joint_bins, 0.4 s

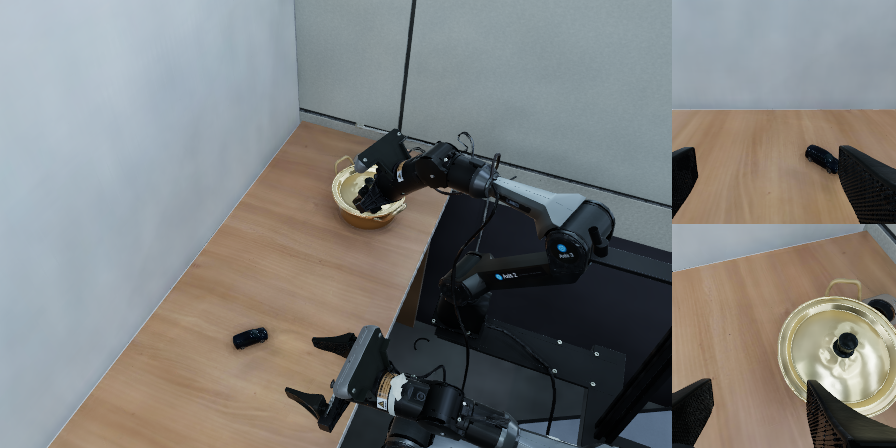R joints -21 51 -36 -2 40 2, 228 -238 175, 61 -22 -76, -34 -94 0, 63. L joints 1 -1 0 -9 19 8, 182 149 157, 98 -2 -22, -2 -100 2, 91. Camera -41 556 1007, 27 -62 -74, -92 -40 1

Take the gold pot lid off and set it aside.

106 184 84 127 155 130 149 128 128 128 128 128 128 255
